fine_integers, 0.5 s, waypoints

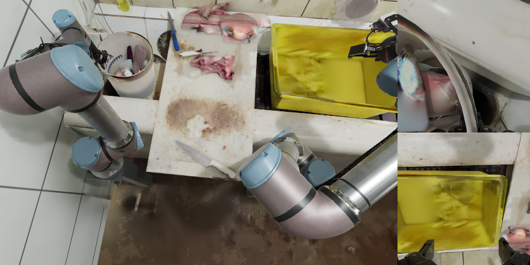R 377 -502 424, 47 2 -88, 2 100 4, 88. L 455 541 87, 1 -5 -100, -45 89 -5, 12. Camera -147 5 1063, 30 2 -95, 10 -100 1
37720,-50215,42440,396,26480,436,8760,45541,54145,8740,7296,-30515,782,1194

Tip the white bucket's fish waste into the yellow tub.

37721,-50215,42443,395,26479,435,8760,45490,53176,28106,7154,-30632,828,0
